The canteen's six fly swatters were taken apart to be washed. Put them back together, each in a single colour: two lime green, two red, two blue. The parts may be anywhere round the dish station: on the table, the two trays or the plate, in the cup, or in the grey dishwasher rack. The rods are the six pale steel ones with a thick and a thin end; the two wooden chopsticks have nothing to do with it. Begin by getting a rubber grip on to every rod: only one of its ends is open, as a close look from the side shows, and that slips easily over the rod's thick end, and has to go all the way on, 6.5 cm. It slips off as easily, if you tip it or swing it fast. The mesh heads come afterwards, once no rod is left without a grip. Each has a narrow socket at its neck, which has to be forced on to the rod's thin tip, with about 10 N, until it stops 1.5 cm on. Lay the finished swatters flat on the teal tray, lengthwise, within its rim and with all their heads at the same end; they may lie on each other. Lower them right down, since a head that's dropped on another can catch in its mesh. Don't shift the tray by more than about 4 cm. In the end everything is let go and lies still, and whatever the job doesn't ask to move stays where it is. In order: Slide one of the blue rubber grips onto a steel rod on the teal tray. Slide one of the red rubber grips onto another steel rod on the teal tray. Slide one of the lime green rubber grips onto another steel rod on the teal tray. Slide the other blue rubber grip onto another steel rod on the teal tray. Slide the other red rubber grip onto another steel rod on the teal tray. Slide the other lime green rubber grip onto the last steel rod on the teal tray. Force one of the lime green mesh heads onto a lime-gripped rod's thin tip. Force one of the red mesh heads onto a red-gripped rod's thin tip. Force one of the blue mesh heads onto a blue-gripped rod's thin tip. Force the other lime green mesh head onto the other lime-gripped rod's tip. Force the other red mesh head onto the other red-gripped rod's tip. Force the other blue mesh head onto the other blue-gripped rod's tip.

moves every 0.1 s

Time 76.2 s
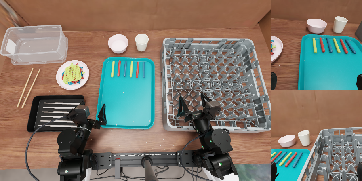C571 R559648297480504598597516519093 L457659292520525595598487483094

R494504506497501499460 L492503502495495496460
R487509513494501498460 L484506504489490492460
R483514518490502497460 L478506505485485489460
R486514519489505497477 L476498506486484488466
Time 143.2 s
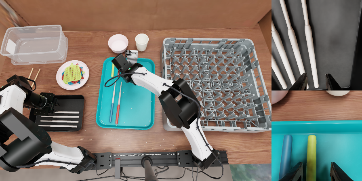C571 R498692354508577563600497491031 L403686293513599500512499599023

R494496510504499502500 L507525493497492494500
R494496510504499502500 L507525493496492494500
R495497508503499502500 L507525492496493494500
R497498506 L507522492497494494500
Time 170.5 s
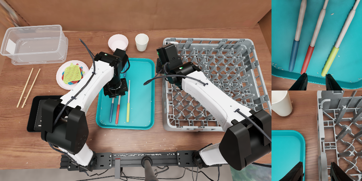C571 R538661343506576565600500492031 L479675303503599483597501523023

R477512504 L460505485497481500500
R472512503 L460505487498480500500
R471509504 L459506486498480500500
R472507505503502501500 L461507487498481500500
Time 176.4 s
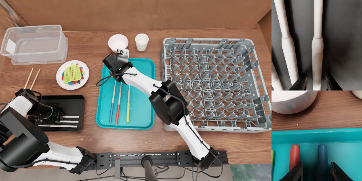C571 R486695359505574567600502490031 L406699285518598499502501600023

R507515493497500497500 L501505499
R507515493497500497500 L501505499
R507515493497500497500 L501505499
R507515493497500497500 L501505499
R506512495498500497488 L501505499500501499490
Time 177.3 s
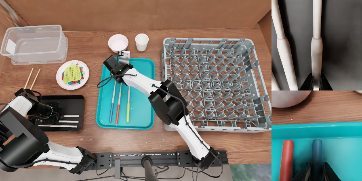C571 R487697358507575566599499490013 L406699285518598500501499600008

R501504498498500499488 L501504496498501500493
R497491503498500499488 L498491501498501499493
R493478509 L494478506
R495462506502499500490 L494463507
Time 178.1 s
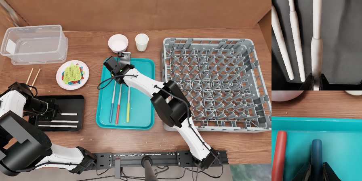C571 R491693354510575566599491494013 L409686287521598496504503600008

R504446494513493495490 L518469525507505503493
R506450494513493494490 L519471526508504502493
R508453493515493494490 L524471528508504501493
R512452489515491492490 L531469533509506501493
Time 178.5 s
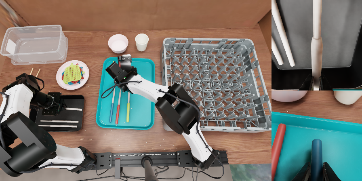C571 R494689349510568573599484501013 L416682293521598498510500600008

R507452494513493494490 L524472528508504501493
R507451494513493494490 L524471526508504501493
R508451492515493494490 L527470527508504501493
R511452488515492492490 L534468532509506501493
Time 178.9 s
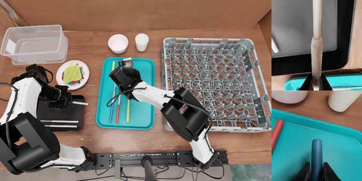C571 R497685344509560579597476508013 L425678300521598500516497599008

R507455492513493493490 L526471526509504500493
R508456492513493493490 L526471525509503500493
R509456490514493493490 L529470526508504500493
R512455486514492491490 L536467531509506500493
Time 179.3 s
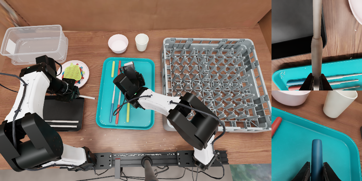C571 R501680340506552585594467513013 L434674307521598504521492597008

R507458491512494493490 L528471525508504499493
R507458491512494493490 L527473523507504499493
R509459490513493493490 L530474524506504498493
R512458486514492491490 L537472529507506498493
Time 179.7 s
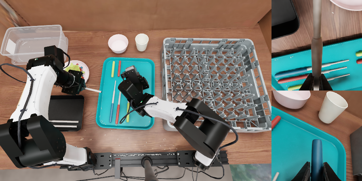C571 R504676335503543590589458516013 L442668315522597508526486596008

R508461490512494493490 L530479522505504498493
R507462490511494492490 L530480520504504498493
R508463488512493492490 L532478522505505498493
R511461485514492492490 L537475527506506498493
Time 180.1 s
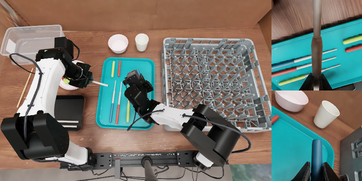C571 R508671331500535594584449519013 L451664321524597511530482594008

R507464490511494493490 L530479520505505498493
R506466490511494492490 L530480520504505498493
R506465490512493493490 L532478521504505498493
R508464487513492491490 L539476526506507498493
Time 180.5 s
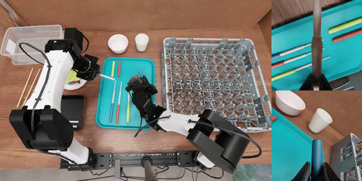C571 R511667326496526596578440520013 L460660328525596513535478591008

R504468491511493493490 L531479519505505498493
R500469493511492492490 L531479517505505498493
R498470493511491493490 L533479517504505498493
R498470493511491493490 L536478519505506498493
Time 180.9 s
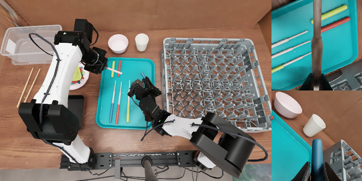C571 R514664324492518598571432519013 L469656335527595515539475588008

R496470494510491494490 L533480516505506498493
R495473497508493496490 L522484509504504498493
R493473499508493497490 L520486504503504498493
R492473501509494498490 L521486501503504498493
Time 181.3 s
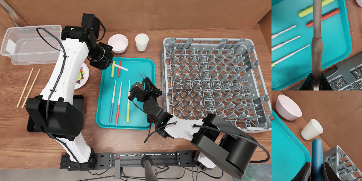C571 R513661322487514598565426519013 L474654338528594517542472586008

R493473502509494498490 L524486501504505498493
R494477503507494497490 L523486500504505498493
R494481502506495497490 L520486500503504498493
R494481502506495499490 L518486501504504498493
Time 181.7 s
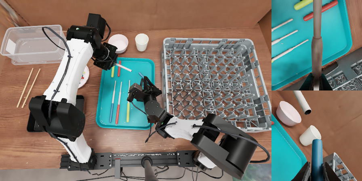C571 R512659322483510598561423518013 L479654337529594516545472585008

R496481503507496499490 L518486502504504498493
R496483503506496499490 L518487502504504499493
R497486504505497498490 L517486503504504498493
R498488504504498499490 L514487503504503498493
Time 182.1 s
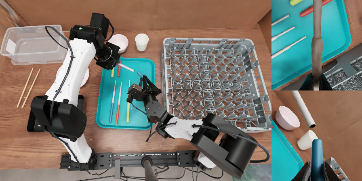C571 R510657322480507598559421517013 L481653337530594517546471584008

R499489504503498500490 L511488502503502499493
R500489504503499501490 L510489502503502499493
R500488503503499501490 L510489502503502499493
R500488503503499502490 L509489502503502499493
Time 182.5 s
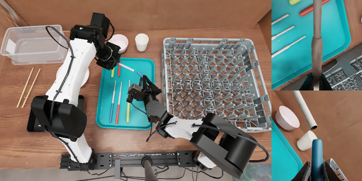C571 R510657322480506598557420517013 L482653337530594517546470584008

R499489503502499502490 L509489502503502499493
R499490502 L507491501503502499493
R499491501 L504494500
R499491501 L502496499
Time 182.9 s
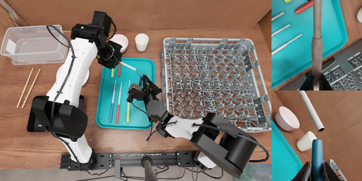C571 R510656323479506598557420517013 L484651338531593518547468582008

R499491501 L501496500
R499492501 L501497499
R499494501 L500497500
R499496501 L500498499
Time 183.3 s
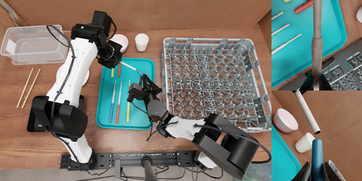C571 R511655323479505598558420517013 L484651338531593519547468582008

R499497501 L500498499
R499498501 L500498499
L500498499
L500498499
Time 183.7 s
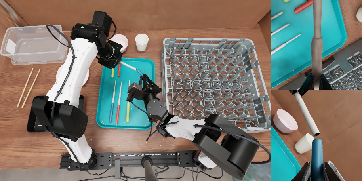C571 R510654323479504598559421516013 L484651338531593519547468582008

L500498499
L500498500
L500498499
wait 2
L505498498500501500493
L510499496500503500493
L510499496
L507499497
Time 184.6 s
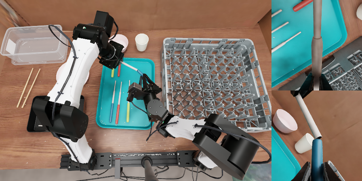C571 R510654323479504598559421516013 L486651337531593518548468582008

L508499496
L509499496500503500493
R499494500503500499490 L507498500501502499493
R499488500506499497490 L507497504502502498493
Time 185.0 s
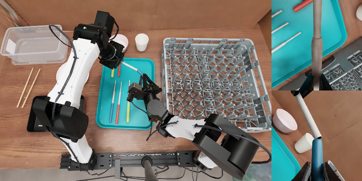C571 R511654323479504598558420515013 L486650337530593519548468581008

R499488500506499497490 L507498503502502498493
R498492500504499498490 L506500502
R497495499504499493490 L503504498498500499493
R498494499505499488490 L500505497497498500493
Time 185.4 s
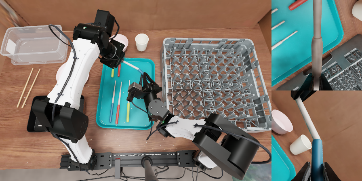C571 R511652323480501598555417512013 L487649338532593521548465580008

R498493499507499484490 L499506495495497500493
R497491499508498483490 L498506494494495500493
R496492499507498482490 L498506494494496500493
R496493498507498482490 L498506494495497500493
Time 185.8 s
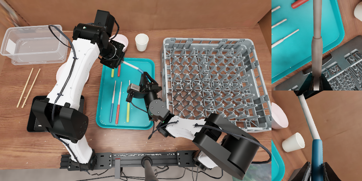C571 R511650324480499598541409507013 L487649337532593520545467583008

R496493498507498482490 L499506495495498500493
R496494498507498482490 L499507494495498500493
R496494498506498482490 L500506494495498500493
R496495498506498483490 L501506494496499500493
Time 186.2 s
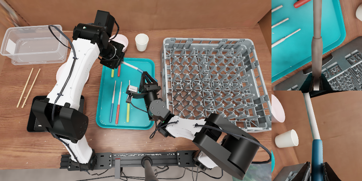C571 R511649324480497598524403502013 L486649336531593519544468584008

R496496498505498483490 L502506495496500500493
R496496499505498483490 L502506494496500500493
R496497499506498479490 L504506494497502500493
R497498499506498476490 L506506494497503500493
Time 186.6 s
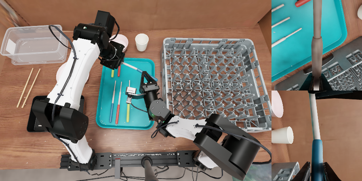C571 R511648323479496598508400498013 L487649336531593518544469584008

R497500499505498480490 L508506493497503499493
R496501498503498487490 L510505493497502499493
R496503498501498492490 L510505493496502498493
R496503498500498495490 L509505492496502498493
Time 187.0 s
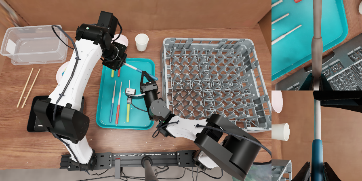C571 R511648323478496597496400495013 L489649335532593517546469583008

R496503498500498496490 L506505494496501498493
R497504498500498496490 L504505495497501499493
R497504498500498497490 L504505496497501499493
R497504498500498497490 L504505495497501499493
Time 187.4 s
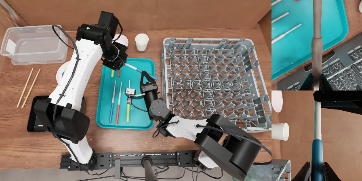C571 R510648323478496597495400495013 L489649335532593517546469583008

R497504499499498497490 L504505495497501499493
R498504499 L504505496497501499493
R498504499 L503505497497500499493
R499503499 L502504498
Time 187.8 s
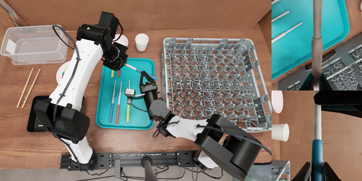C571 R510648323477496597494400495013 L490649334532593516546470583008

R500503500 L502504499
R500503500 L502504499
R500503499 L502503499
R500503499 L502503500
R501502500 L501503500
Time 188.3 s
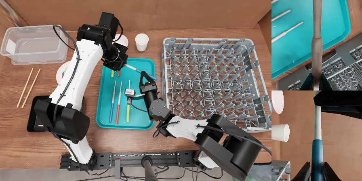C571 R510648323476497597493400495013 L490650334533593515546471584008

R501502500 L501502500
hold
hold
hold
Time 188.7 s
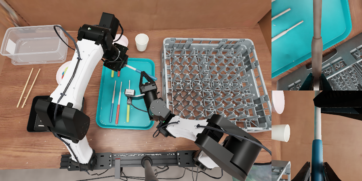C571 R510648323476497597493400495013 L490650333533593514546471584008

hold
R500501499 L509500496499501499493
R499501499501500499490 L518500491498502499493
R500501499 L523500488498502498493
R500502499500500498490 L521500489498501499493
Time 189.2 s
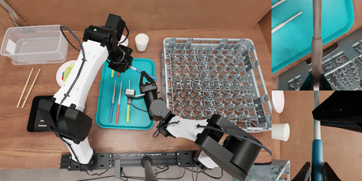C571 R510648323477497597492400495013 L496650331535593511547472584008

R499502498 L512500492
R499501498500500499490 L511500492498501500493
R499501498 L511499493
R499501498 L510499494
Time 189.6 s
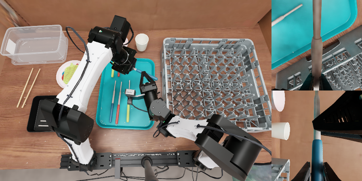C571 R510649323477497597491401495013 L499651329535593510547473584008

R499501498500500499490 L511499493
R498500498 L512499492499502499493
R497500498 L513499491498502499493
R498499499501500499490 L511499493
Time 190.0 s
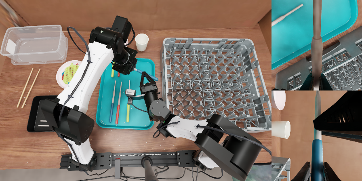C571 R511649323478497598490401495013 L499651329534594510547474584008

R499499500 L509499494499502499493
R500499500501501499490 L507499496500501500493
R502500501 L504499498
L504499497
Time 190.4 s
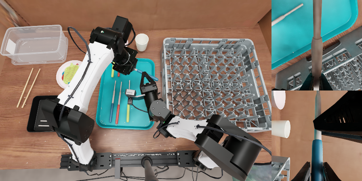C571 R511649323479497598490401495013 L500651329534594510547474584008

L504499498
L504500498
L504499498
L504500498
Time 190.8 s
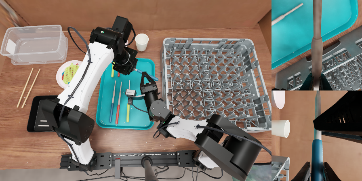C571 R511649323479497598489401495013 L500651329534594510547474584008

L504500498
L504500498
L504500498
L503499498
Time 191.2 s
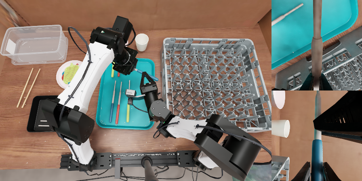C571 R511649323479497598489401494013 L500651329534594510547474584008

L503499498
L503499498
L503499498
L503499498
L503499498
L503499498
L503499499
L503499498
R500499501500501500519 L503499498
R499499500500501500519 L503499498
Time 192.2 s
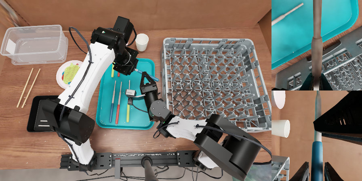C571 R511649323479497598489401494023 L502651327534594509548474584008

R500499501500501500514 L502499499
R501498501 L488500508502497502493
R499499488 L483501511502495503493
R497500476 L483501510502495504493
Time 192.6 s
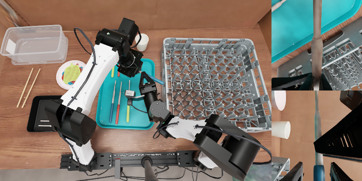C571 R509649321477497597489401494030 L505650325537593507550474583008

R503495466498503504500 L485501508502496504493
R516489463496507508500 L491501506502498503493
R529475468494512515500 L495500503
R536467473493515522500 L498500501
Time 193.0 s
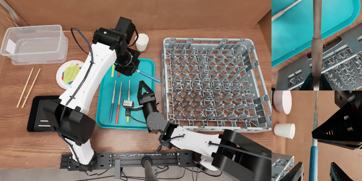C571 R509647310478503598490401501030 L502651327534594509548474584008

R533473483495514521500
R531477490495515524500 L496507494499507502493
R528485494492516524500 L493514489499515504493
R523483501493516529500 L490520485499522505493
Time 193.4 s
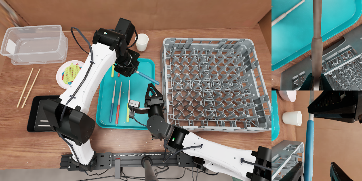C571 R517644306490512599502401512030 L501653326533594506554476580008

R519478507495517535500 L488523482498526506493
R517487514495517535500 L488523482499527506493
R517493518494518534500 L488524482499528506493
R515496521494518534500 L488524482499529506493
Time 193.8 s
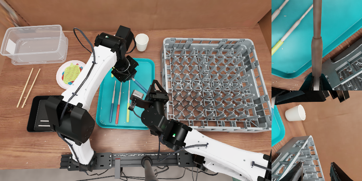C571 R521643310501521598527406520030 L497660320527596497574482565008

R512501522494518533500 L488523482499529506493
R510503523494517532500 L487524482499529506493
R509504523494516532500 L487524481498529506493
R508504523494515532500 L487524481498529506493
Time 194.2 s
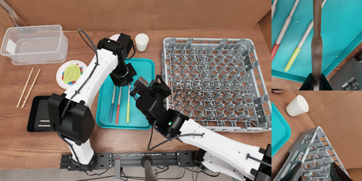C571 R524647317511532594552418522030 L493667315519598489589488544008

R507505523493515531500 L488524482498529506493
R506506523493515530500 L488524481498529507493
R505507523493515530500 L489524482499529507493
R505507522493515529500 L489525482499529506493
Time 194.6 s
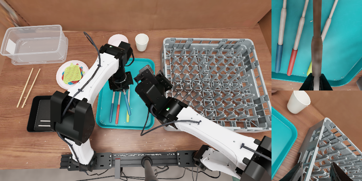C571 R527651324515545588573435521030 L487674310508598482598496520008

R505507522493515529500 L491525482499530506493
R505507522492515528500 L495525487500525504493
R505508522492515528500 L498526491500519503493
R504508522492514527500 L500527494500513502493
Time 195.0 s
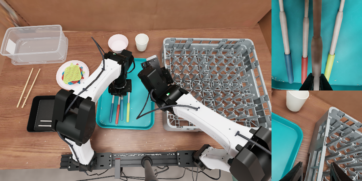C571 R529654331515558580589457515030 L484682307500598481600500500008

R504509522492514527500 L502529494499508501493
R504509522491514526500 L503531494499506501493
R504510522491515526500 L503532493498504501493
R503509522491515525500 L503527492498504501493
